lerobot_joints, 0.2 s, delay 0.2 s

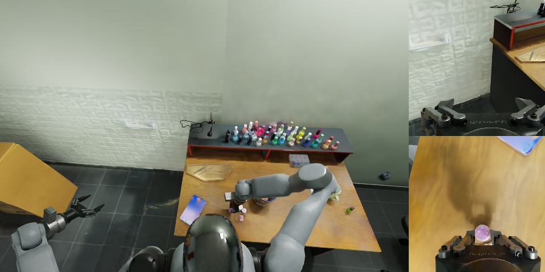R joints 40 55 -111 115 57 -34 -21, 327 -124 26, -2 17 -99, 99 13 0, 26. L joints 135 -39 -113 -91 -41 24 75, 307 589 284, 73 -39 -57, -47 -88 0, 102. Camera -69 2 1272, 62 2 -78, 0 -100 -3
{"right_j1.pos": 39.6, "right_j2.pos": 55.0, "right_j3.pos": -110.8, "right_j4.pos": 115.4, "right_j5.pos": 56.6, "right_j6.pos": -34.3, "right_j7.pos": -20.5, "right_grip.pos": 25, "left_j1.pos": 134.8, "left_j2.pos": -39.3, "left_j3.pos": -112.7, "left_j4.pos": -91.2, "left_j5.pos": -40.6, "left_j6.pos": 23.9, "left_j7.pos": 75.1, "left_grip.pos": 100}

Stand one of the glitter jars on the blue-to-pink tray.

{"right_j1.pos": 49.6, "right_j2.pos": 56.2, "right_j3.pos": -114.0, "right_j4.pos": 118.8, "right_j5.pos": 62.0, "right_j6.pos": -32.6, "right_j7.pos": -22.7, "right_grip.pos": 0, "left_j1.pos": 134.8, "left_j2.pos": -39.3, "left_j3.pos": -112.7, "left_j4.pos": -91.2, "left_j5.pos": -40.6, "left_j6.pos": 23.9, "left_j7.pos": 75.1, "left_grip.pos": 100}
